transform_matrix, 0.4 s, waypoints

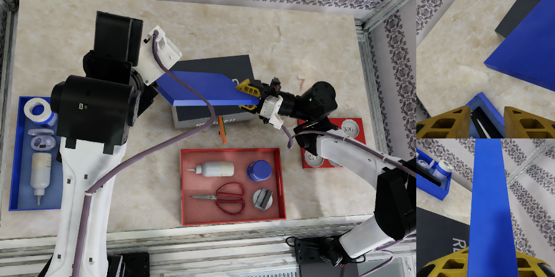R 411 -13 194, 26 96 -4, 72 -17 67, 13. L 388 224 320, 51 -15 -85, -66 -70 -28, 25. Camera 153 202 860, 20 -19 -96, -5 -98 19
right matrix: -0.643 0.719 0.264 0.411 0.206 -0.170 0.964 -0.013 0.738 0.674 -0.039 0.194; gripper: 0.013
left matrix: 0.552 -0.659 0.511 0.388 -0.699 -0.700 -0.147 0.224 0.454 -0.276 -0.847 0.320; gripper: 0.025

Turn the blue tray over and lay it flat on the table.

right matrix: 0.159 0.950 0.268 0.412 -0.033 -0.266 0.963 -0.012 0.987 -0.162 -0.011 0.207; gripper: 0.000
left matrix: 0.510 -0.672 0.537 0.393 -0.712 -0.680 -0.174 0.189 0.482 -0.294 -0.825 0.321; gripper: 0.024
